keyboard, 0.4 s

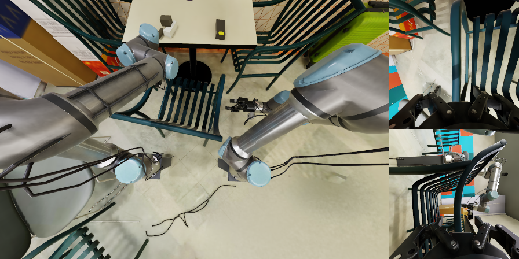R 215 669 329, -100 -2 9, 2 -100 6, 88. L -301 619 444, -38 92 -12, 91 35 -24, 87. Camera 1250, -1 97 23, 100 1 0

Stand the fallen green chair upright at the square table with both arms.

R> d4 s1 x1 L> d2 r3 x1
